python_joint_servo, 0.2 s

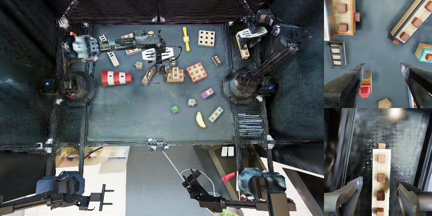R joints -98 2 37 -4 63 -17, 244 -517 40, -23 -5 -97, -20 98 0, 52. L joints 14 26 -15 0 80 95, 119 6 113, 0 2 -100, -13 99 2, 48. Camera -310 -5 1035, 19 -1 -98, -1 -100 1
right.servo_j([-1.719, 0.040, 0.654, -0.076, 1.101, -0.296])
right.gripper.move(0.052)
left.servo_j([0.249, 0.462, -0.264, 0.004, 1.392, 1.658])
left.gripper.move(0.048)

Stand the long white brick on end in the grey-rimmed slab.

right.servo_j([-1.729, 0.050, 0.692, -0.077, 1.062, -0.295])
right.gripper.move(0.053)
